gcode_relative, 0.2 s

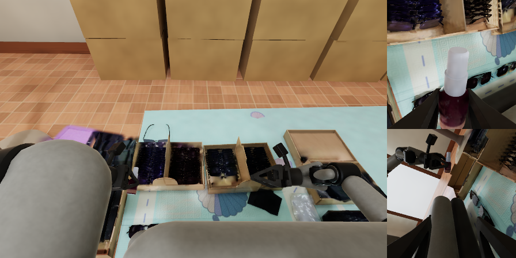R 385 -149 212, 3 100 -8, 42 -8 -90, 49. L 371 256 191, 23 -48 -85, -15 -88 45, 29. Base. Camera 64 60 771, 69 -1 -72, 0 -100 1

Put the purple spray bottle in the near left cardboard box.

T1 G91 G1 X0.0 Y0.0 Z0.0 A0.0 B0.0 C0.0 S50.1
T2 G91 G1 X-4.6 Y22.5 Z-4.8 A5.1 B0.4 C1.8 S22.4
